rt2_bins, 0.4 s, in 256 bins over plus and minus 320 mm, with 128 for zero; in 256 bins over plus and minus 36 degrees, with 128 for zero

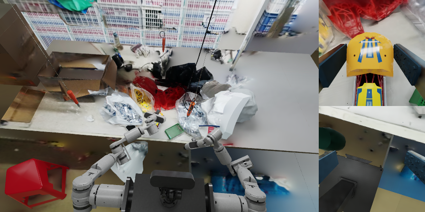R 420 -186 73, 23 17 -96, 27 -96 -11, 94. L 677 78 88, 61 -20 -77, -30 -95 1, 63. Camera -95 47 1376, 56 2 -83, 7 -100 2

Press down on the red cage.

0 110 191 140 164 89 164 0 128 128 128 128 128 128 95
